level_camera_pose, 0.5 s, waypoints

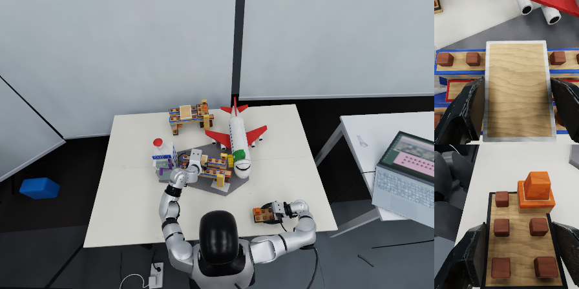R 200 1105 280, -87 49 -6, -7 1 100, 63. L -109 986 500, 13 71 69, 98 0 -18, 63. Camera 1153, -2 85 52, 100 2 0
R550776320413549494493501600063 L473747375513571569598500482063

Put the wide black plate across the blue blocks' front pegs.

R550776320413549494493501600051 L472754372511577563598501481050
